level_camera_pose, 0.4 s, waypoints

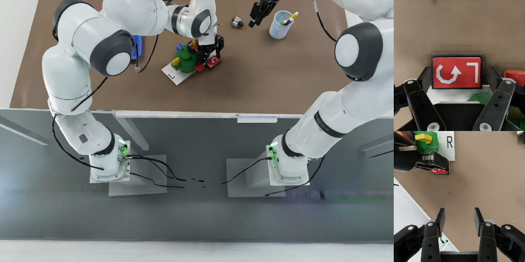R 247 808 730, -32 91 -28, 69 42 59, 47. L 83 979 663, 17 96 -20, -74 0 -67, 77. Camera 1001, 1 95 31, 100 -1 0
R562702432468591472569542559047 L521745416517596480426500433077

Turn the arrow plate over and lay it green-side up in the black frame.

R562702432468591472569543559048 L522746415517597480425499434076
